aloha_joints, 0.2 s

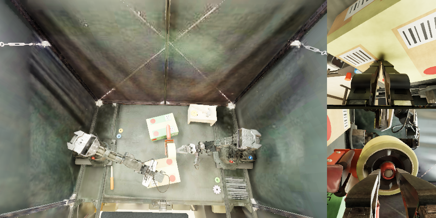R joints -12 3 66 -25 -77 -90, -7 -77 185, -22 97 7, -12 -10 99, 23. L joints -20 5 27 -1 26 1, -156 43 99, -18 -49 -85, 94 -35 0, 0. Camera -175 8 1137, 44 0 -90, 2 -100 1
[-0.353, 0.096, 0.463, -0.016, 0.448, 0.014, 0.00, -0.213, 0.055, 1.156, -0.435, -1.338, -1.562, 0.42]

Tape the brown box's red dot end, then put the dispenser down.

[-0.354, 0.105, 0.461, -0.003, 0.463, 0.002, 0.00, -0.227, 0.062, 1.155, -0.429, -1.335, -1.559, 0.00]
